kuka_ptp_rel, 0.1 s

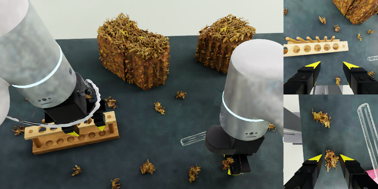R joints 43 -31 -29 143 -57 50 -20, 437 -200 16, 0 0 -100, 100 2 0, 42. L joints -33 -27 30 118 40 52 -42, 476 164 122, 17 -15 -97, 11 -98 17, 53. Camera 90 17 692, 66 2 -75, 0 -100 -3

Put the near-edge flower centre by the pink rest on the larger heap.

R: PTP_REL {A1 -0.90, A2 0.11, A3 0.79, A4 -0.09, A5 -0.84, A6 -0.25, A7 0.58}
R: GRIP(0.0)
L: PTP_REL {A1 -1.28, A2 -2.69, A3 -0.12, A4 0.47, A5 -0.73, A6 -1.27, A7 -3.76}
L: GRIP(51.7)
